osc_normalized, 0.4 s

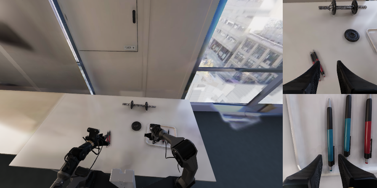R 287 -136 37, 15 -4 -99, -10 -99 2, 29. L 214 233 204, 71 -21 -67, -21 -97 8, 30. Camera -100 -42 952, 71 4 -71, 6 -100 1

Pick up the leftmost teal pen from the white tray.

[0.000, -0.005, -0.057, -0.003, 0.006, 0.002, 0.44, 0.000, 0.000, 0.000, 0.000, 0.000, 0.000, 0.41]
